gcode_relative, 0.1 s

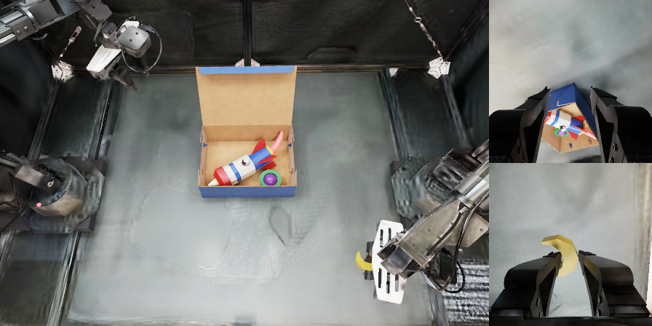R -183 -267 76, 1 0 -100, -98 22 -1, 19. L 226 254 202, -14 -31 -94, 90 -43 0, 42. Camera -295 -15 828, 43 2 -90, 1 -100 -2

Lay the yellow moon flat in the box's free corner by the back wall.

T1 G91 G1 X8.9 Y10.0 Z3.6 A-0.2 B-0.1 C-3.3 S4.2
T2 G91 G1 X0.0 Y0.0 Z0.0 A0.0 B0.0 C0.0 S41.5
